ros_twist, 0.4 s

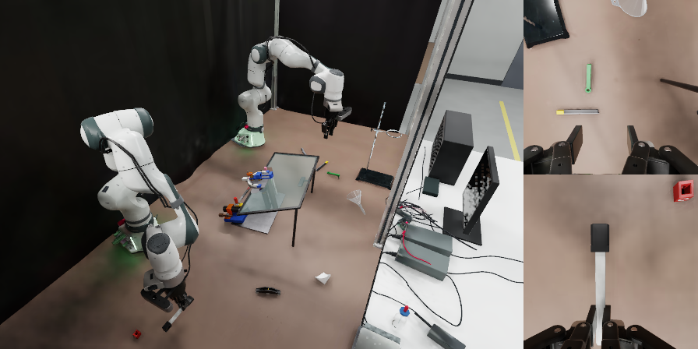R 409 -724 76, 5 3 -100, -100 3 -5, 10. L 569 368 306, 2 -1 -100, -22 -97 1, 52. Camera 954 -1103 1122, -39 70 -60, 88 48 0

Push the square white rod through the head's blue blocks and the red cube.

right_twist: {linear: {x: 0.032, y: 0.071, z: 0.075}, angular: {x: 0.18, y: -0.21, z: 0.42}}
right_gripper: {position: 0.000}
left_twist: {linear: {x: -0.044, y: -0.086, z: 0.044}, angular: {x: 0.01, y: -0.13, z: -0.47}}
left_gripper: {position: 0.051}
